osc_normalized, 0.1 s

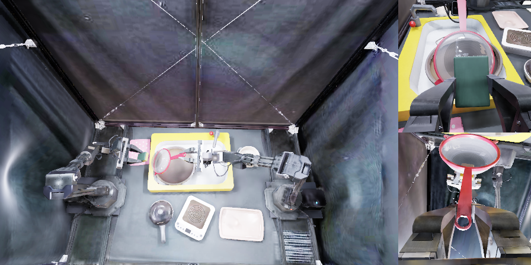R 162 75 210, 4 99 -15, -99 2 -13, 16. L 165 274 161, -5 -95 -30, -100 5 1, 34. Camera -226 2 1241, 45 -1 -90, 2 -100 2

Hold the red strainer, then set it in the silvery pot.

[0.006, -0.014, 0.062, 0.018, 0.003, -0.006, 1.00, -0.005, 0.012, -0.002, -0.009, 0.008, 0.006, 1.00]
